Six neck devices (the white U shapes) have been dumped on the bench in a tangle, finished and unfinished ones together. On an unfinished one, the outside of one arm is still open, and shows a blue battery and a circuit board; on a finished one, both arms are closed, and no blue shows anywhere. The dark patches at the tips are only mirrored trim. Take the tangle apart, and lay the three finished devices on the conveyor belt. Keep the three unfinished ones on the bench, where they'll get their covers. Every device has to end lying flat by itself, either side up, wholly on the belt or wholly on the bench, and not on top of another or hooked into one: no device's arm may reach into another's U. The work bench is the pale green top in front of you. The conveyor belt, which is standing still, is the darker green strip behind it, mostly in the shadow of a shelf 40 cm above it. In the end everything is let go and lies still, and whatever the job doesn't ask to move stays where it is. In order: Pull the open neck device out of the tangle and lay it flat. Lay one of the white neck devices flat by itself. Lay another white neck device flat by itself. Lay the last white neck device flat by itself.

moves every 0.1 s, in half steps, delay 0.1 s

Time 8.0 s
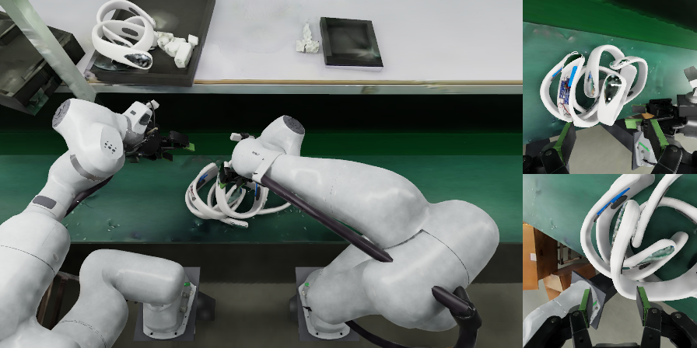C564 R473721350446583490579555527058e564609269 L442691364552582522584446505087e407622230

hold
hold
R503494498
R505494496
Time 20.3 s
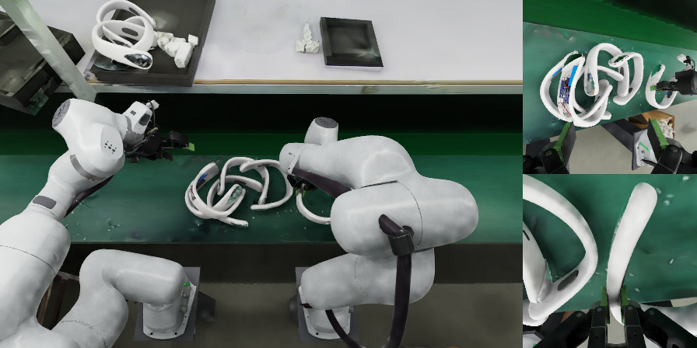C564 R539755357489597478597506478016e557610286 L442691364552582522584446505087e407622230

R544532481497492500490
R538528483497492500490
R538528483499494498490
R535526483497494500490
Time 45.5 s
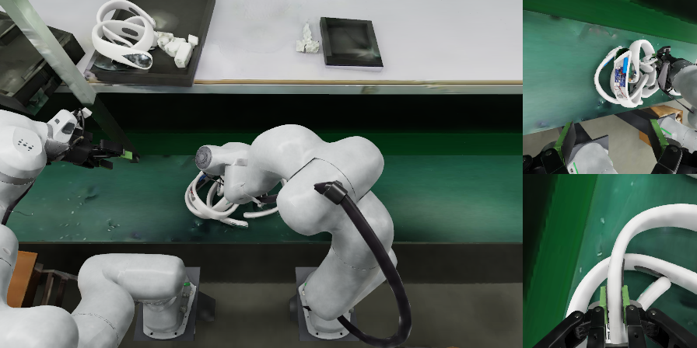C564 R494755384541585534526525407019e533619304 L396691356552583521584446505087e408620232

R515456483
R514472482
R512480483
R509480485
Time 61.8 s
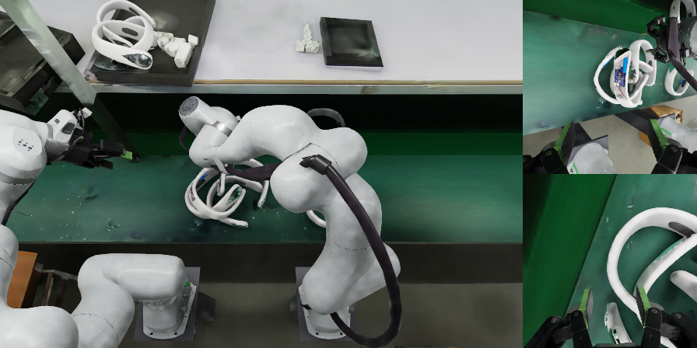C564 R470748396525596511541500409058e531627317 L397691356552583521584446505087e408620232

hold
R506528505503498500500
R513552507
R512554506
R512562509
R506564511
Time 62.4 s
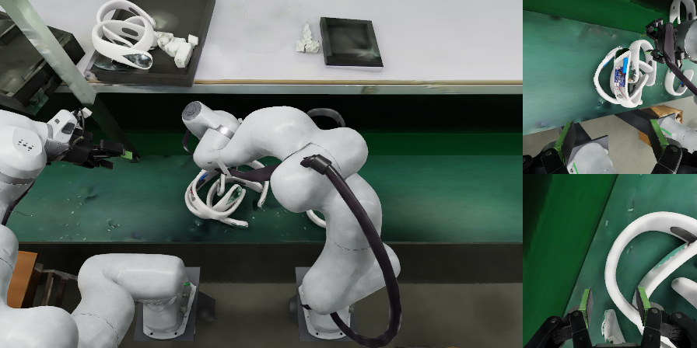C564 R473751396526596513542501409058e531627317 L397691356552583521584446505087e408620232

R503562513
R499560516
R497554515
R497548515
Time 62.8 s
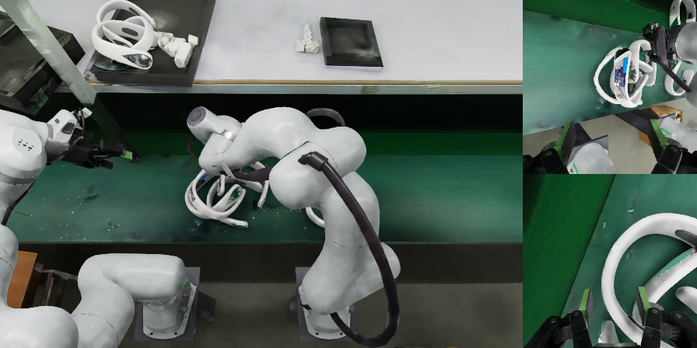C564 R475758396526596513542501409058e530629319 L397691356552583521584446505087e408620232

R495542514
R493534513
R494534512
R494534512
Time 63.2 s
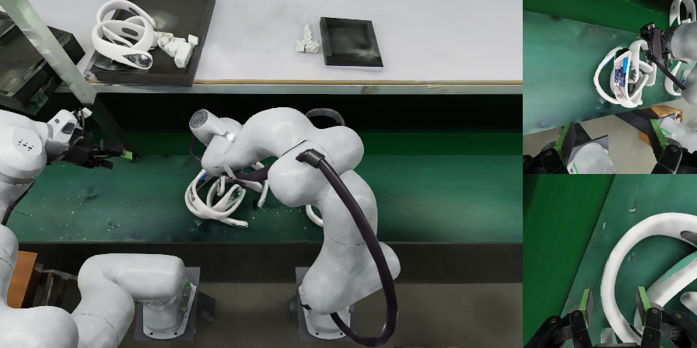C564 R475761397526596512542500409058e530630321 L397691356552583521584446505087e408620232

R495538514
R494534512
R493530511
R491524512500500503460
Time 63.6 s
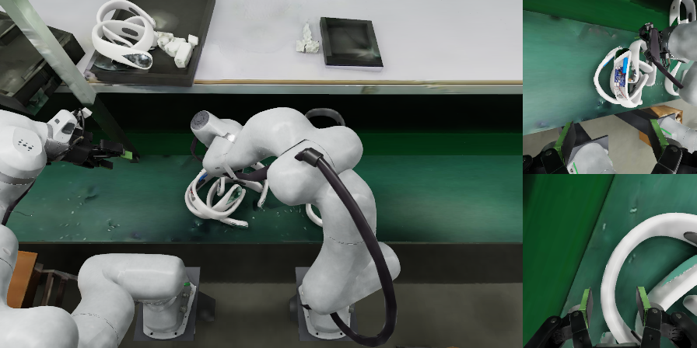C564 R476763397526596512542500409058e530631321 L397691356552583521584446505087e408620232

R491520512500500503460
R491520512500500503460
R493518511501502502460
R493516508500502500473
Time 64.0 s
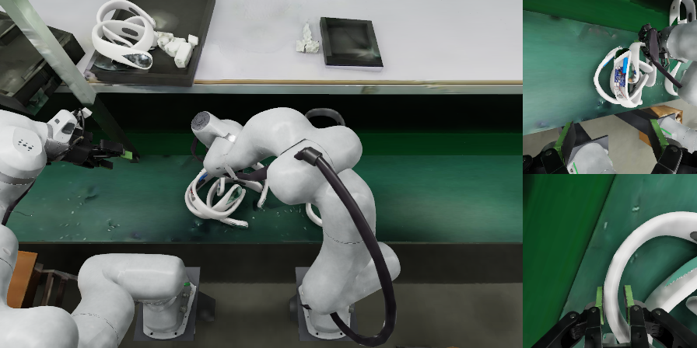C564 R476764398525596513542501409023e529632322 L397691356552583521584446505087e408620232

R495514504500502500481
R495514504500502500481
R495514504500500500481
R495512504
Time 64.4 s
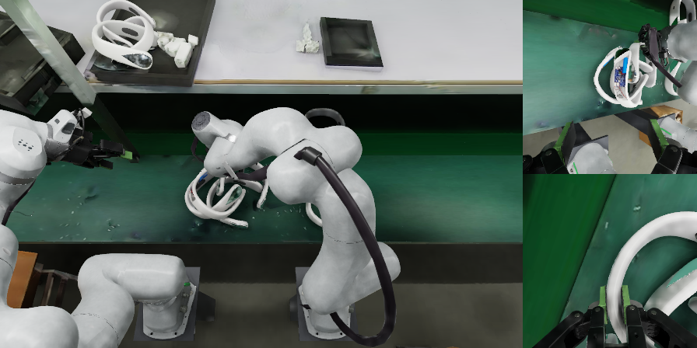C564 R475764398525596513542502409019e529632322 L397691356552583521584446505087e408620232

R495512504
R495510504
R495510504
R495510504
R495510504
R497510502
R497508502
R497508502
R497508502
R497508502
R497508502
R498496507497502500490
R501484512
R512454516
R522424518
R534392517
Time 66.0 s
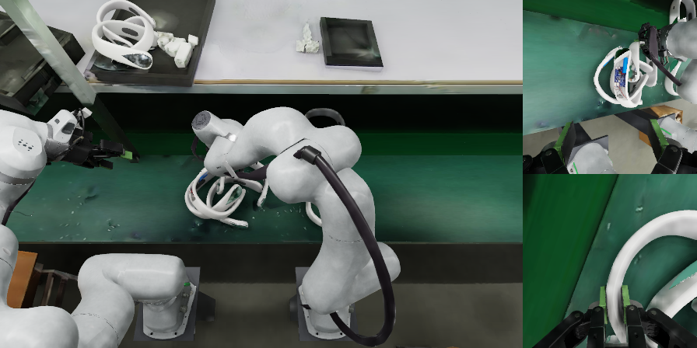C564 R476764400525596514541502409019e530632323 L397691356552583521584446505087e408620232

R539366510
R529384495493498501490
R518412484493498501490
R509446475493498501490
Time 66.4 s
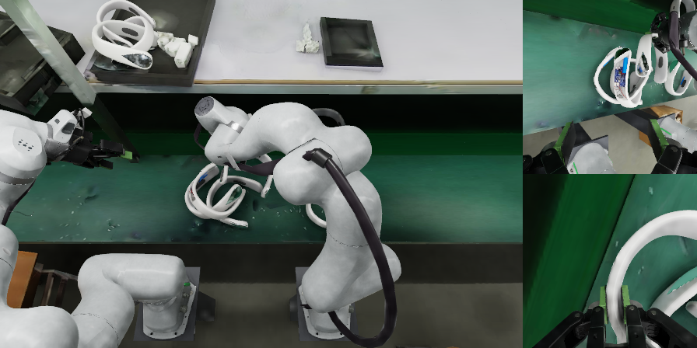C564 R481752405526596514540503408019e533629320 L397691356552583521584446505087e408620232

R503470472491498502490
R501478472491498502490
R502478473491498502490
R504476479494498502490
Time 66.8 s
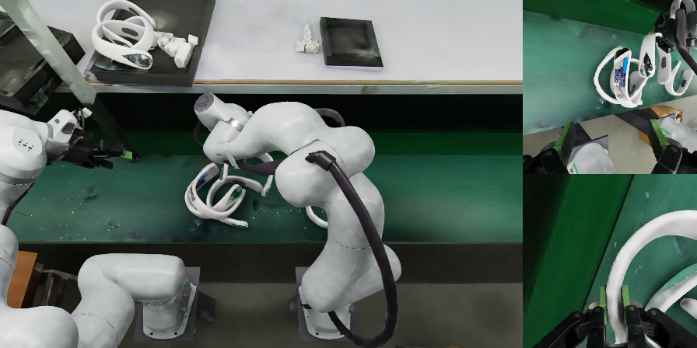C564 R481750404526596513540502408019e534627318 L397691356552583521584446505087e408620232

R505476486
R507482492
R505492494
R502500496
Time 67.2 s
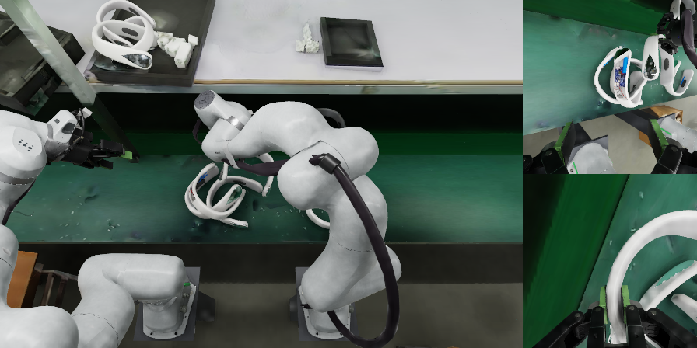C564 R481747402525596511541500409019e535626317 L397691356552583521584446505087e408620232

R499506498
R497506502
R496504505
R496504505
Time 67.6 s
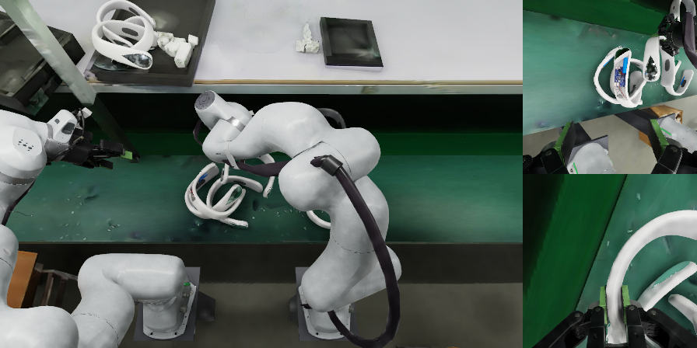C564 R482747401525596511541500409019e535625316 L397691356552583521584446505087e408620232

R496504505
R496504505
R496504505
R496504505
R496504505
R495504504
R495504504
R497504502
R497504502
R497504502
R498502504
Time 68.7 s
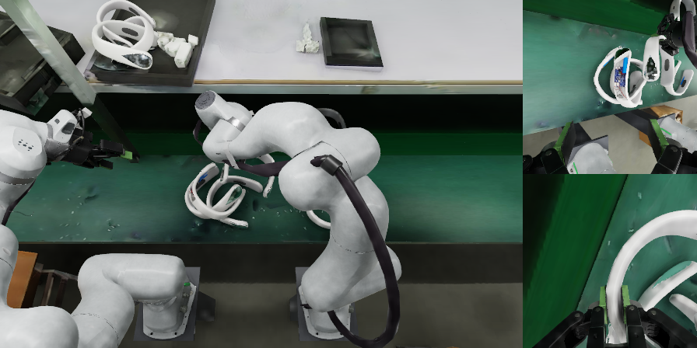C564 R481747401525596511541500409019e535625316 L397691356552583521584446505087e408620232

hold
R498498504
R498498504
hold
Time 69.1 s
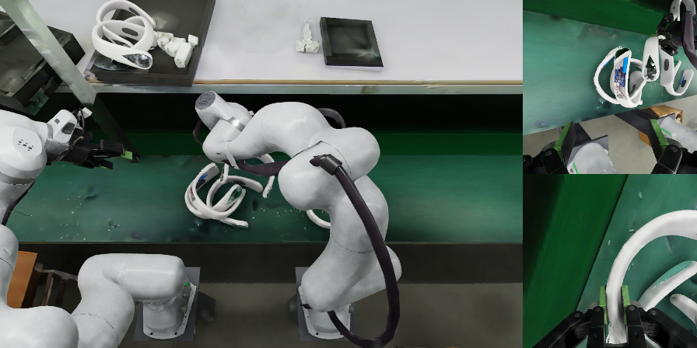C564 R481747401525596511541500409019e535625316 L397691356552583521584446505087e408620232

hold
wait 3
R505492506502488499490
R507484515503478498490
R509480528508462497490
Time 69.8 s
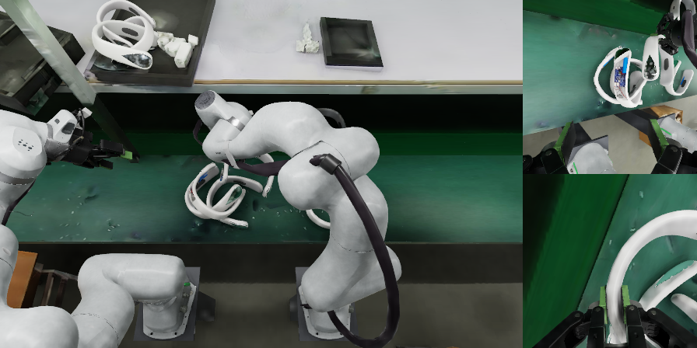C564 R481747402524596511542500409019e535625317 L397691356552583521584446505087e408620232

R514476540510452497490
R520478545512444496490
R526482546514442495490
R529490541514440495490
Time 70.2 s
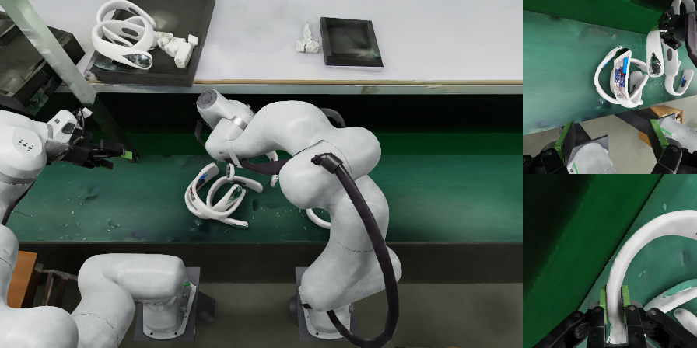C564 R480745408521596519560503420019e536625317 L397691356552583521584446505087e408620232

R528496536512440493490
R529504531512440493490
R525508529512440493490
R524514527514440495490
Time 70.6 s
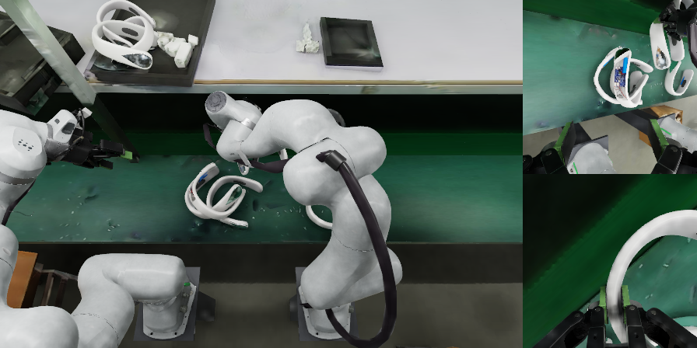C564 R483746416516594530579506439019e538625318 L397691356552583521584446505087e408620232

R522520526511440494490
R520526525511440494490
R518530526511440494490
R515532526512440496490
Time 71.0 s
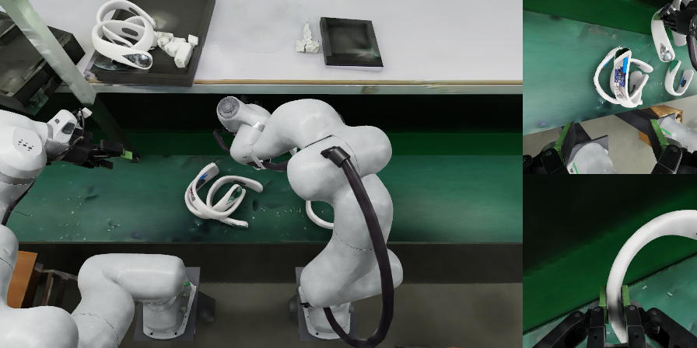C564 R485749421508592538593507463019e541626320 L397691356552583521584446505087e408620232

R514534525512440496490
R512534521511440494490
R510534520511440494490
R509534518511440494490
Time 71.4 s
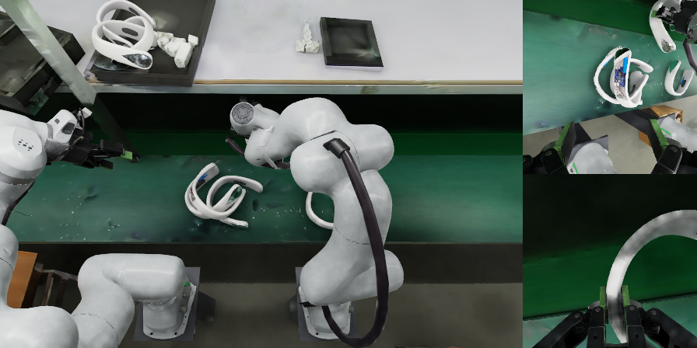C564 R487754427499590544599506490019e543629325 L397691356552583521584446505087e408620232

R508534519510440497490
R506534523510438497490
R505534526512438496490
R501536527513440497490e530542545
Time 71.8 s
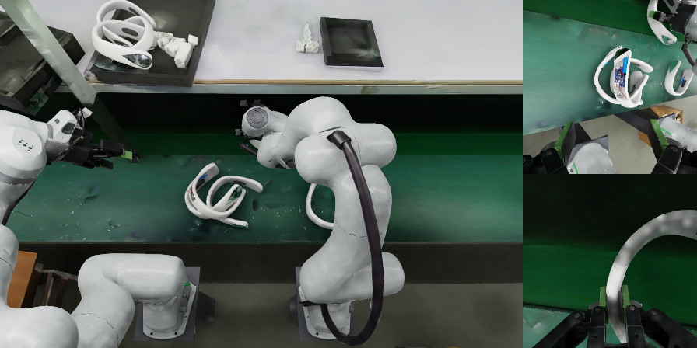C564 R489759430488588545598504518019e547633330 L397691356552583521584446505087e408620232

R494536525512440499490
R490534520512442499490
R488530517510446500490
R487526515510456503490
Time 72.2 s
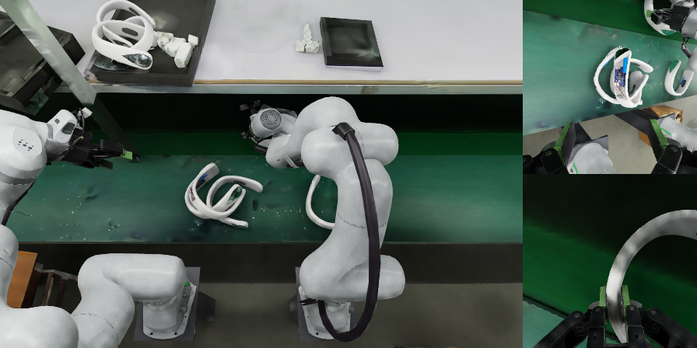C564 R491766434478587544590501543019e552639336 L397691356552583521584446505087e408620232

R487520513510464503490
R486514508507472502490
R484510502507480502490
R482508499505484504490
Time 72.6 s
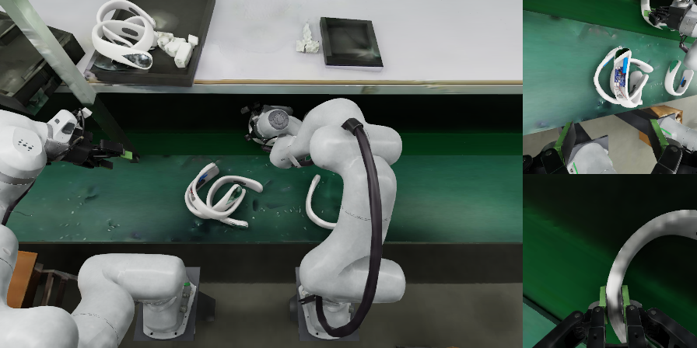C564 R492770436472586543583500555019e557645341 L397691356552583521584446505087e408620232

R483508498504488502490
R486508498504490502490
R486506498506490501490
R488502497506490501490
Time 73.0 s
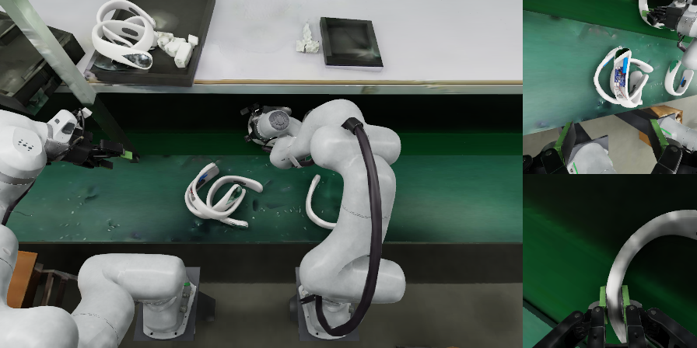C564 R491773437471586542582500557019e558648342 L397691356552583521584446505087e408620232

R486498495506490501490
R486496495504492502490
R486494495504492502490
R488492494504492502490
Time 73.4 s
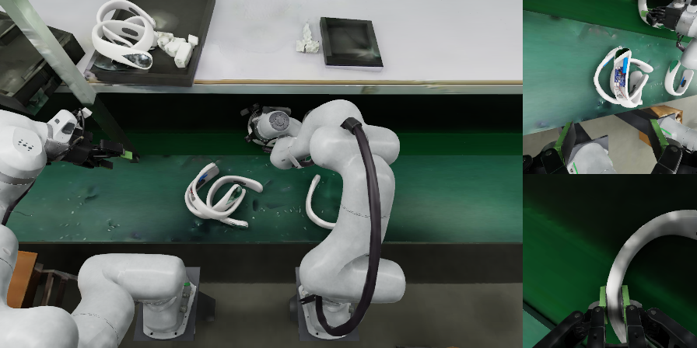C564 R491773437471586542582500557019e558648343 L397691356552583521584446505087e408620232

R488492494504492502490
R491494495504494502490
R494496495
R498500497
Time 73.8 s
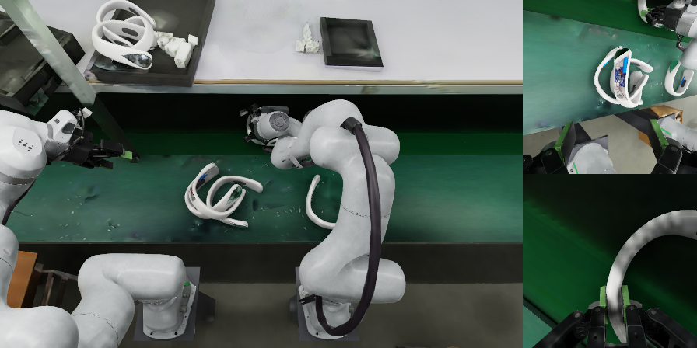C564 R490773437469585543580499560019e558648343 L397691356552583521584446505087e408620232

hold
hold
hold
hold
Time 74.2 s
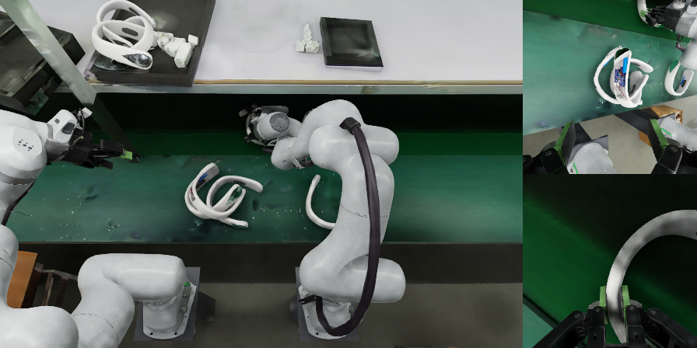C564 R490773436469585543580499560019e557649343 L397691356552583521584446505087e408620232

hold
R502498499500500500539
R502498499500500500539
R502498499500500500539
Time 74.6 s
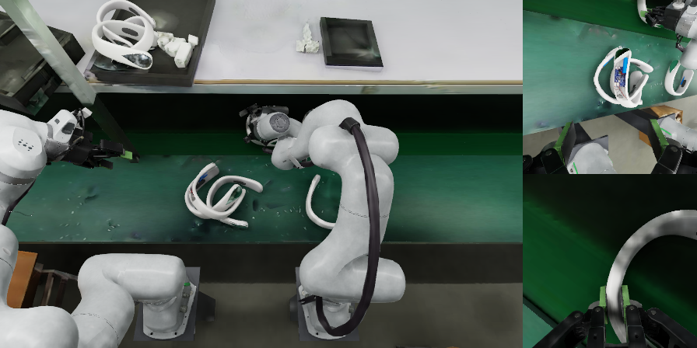C564 R489773436468585543580499560024e557649343 L397691356552583521584446505087e408620232

R502498499499500498530
R502500499499500498517
R503500498499500498505
hold
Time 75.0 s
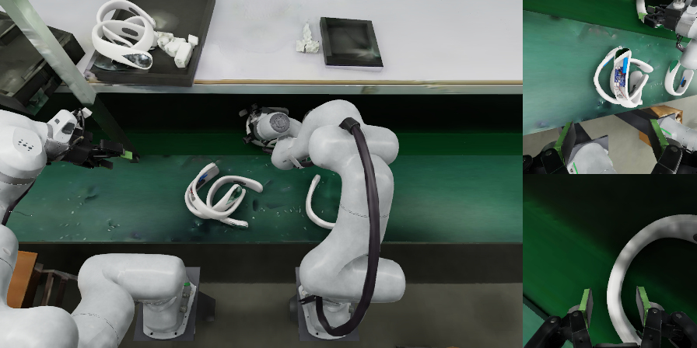C564 R489773436468584543580499560058e557649343 L397691356552583521584446505087e408620232

hold
hold
hold
hold
hold
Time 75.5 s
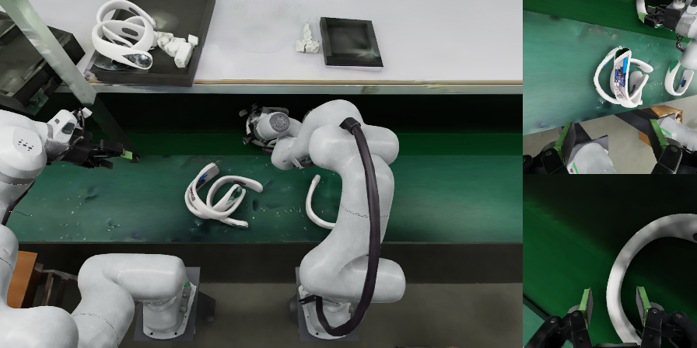C564 R489773436469585543580499560058e557649343 L397691356552583521584446505087e408620232

hold
hold
hold
hold
hold
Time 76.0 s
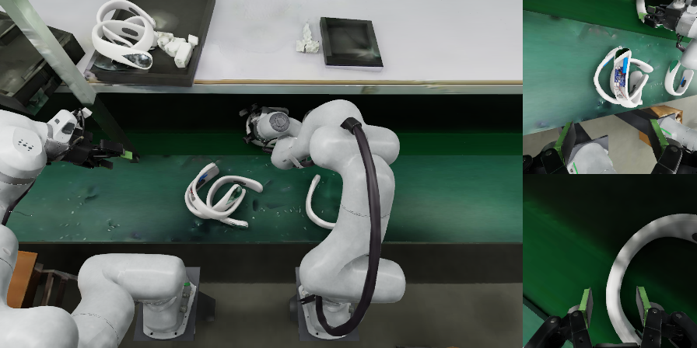C564 R490773436469585543580499560058e558648343 L397691356552583521584446505087e408620232

R509474485 L517514499492492506490
R519450472 L534528499483486514490
R522446470 L539530498481484515491
R535432460 L540536496479484519490
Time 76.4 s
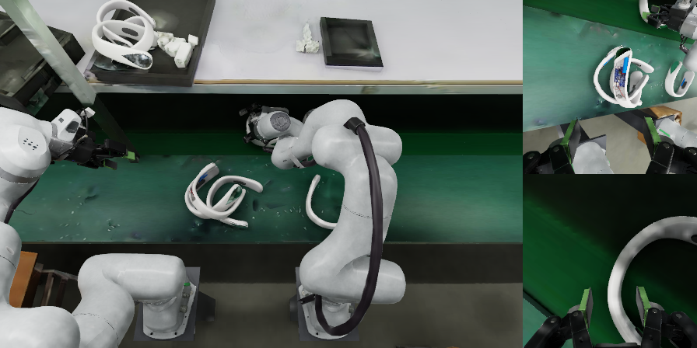C564 R490770436468584543579500561058e560647342 L399692357550585519585448509078e409620233

R540426451 L535540493479482519491
R544422443 L531542491478480520490
R558430437 L530544489476478521490
R571442435 L530544489476478521490
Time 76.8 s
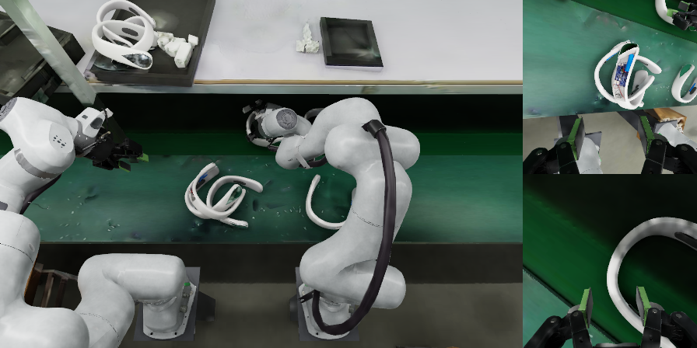C564 R494760431467584543579499561058e565639335 L407696357542590513588456521068e411619234

R581454432 L528546491474478522490
R561470448 L515538493481484518500
R559470449498504501510 L513540497481484518500
R559468449500504503510 L513542497479482519500
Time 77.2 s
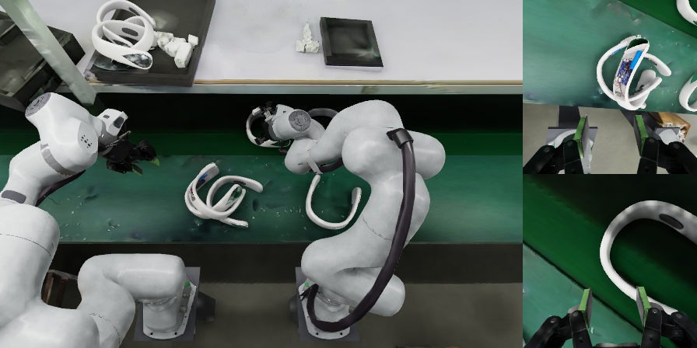C564 R505754423469585542579498561058e572631326 L413700356533594507589466532058e414618235

R565462447500504503510 L520546497478480520500
R555468460 L512538499482486516500
R559466459502504503510 L514540499481486518500
R562466456502504503510 L514542499478484517500
